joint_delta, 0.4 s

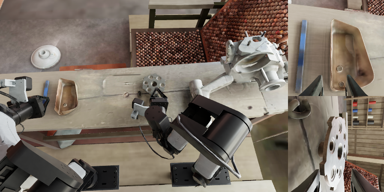R joints 45 104 13 66 42 -69, 305 -57 39, 95 0 -32, 32 -6 95, 36. L joints 51 77 48 -38 37 37, 258 357 115, 67 -14 -73, 2 -98 20, 27. Camera -6 17 715, 41 -3 -91, -4 -100 2

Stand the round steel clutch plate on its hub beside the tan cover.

R480517515514466490499 L500500500500500500501
